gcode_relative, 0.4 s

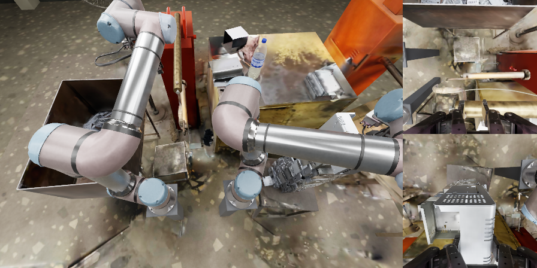R 62 -566 438, 33 -4 -94, 6 100 -2, 50. L 492 150 463, 1 -17 -98, 100 0 1, 31. Camera -181 8 1013, 50 -3 -87, -7 -100 0

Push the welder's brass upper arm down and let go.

T1 G91 G1 X-0.4 Y-0.1 Z-0.7 A0.0 B0.0 C0.0 S9.8
T2 G91 G1 X0.0 Y-0.5 Z-0.2 A0.0 B0.0 C0.0 S30.5
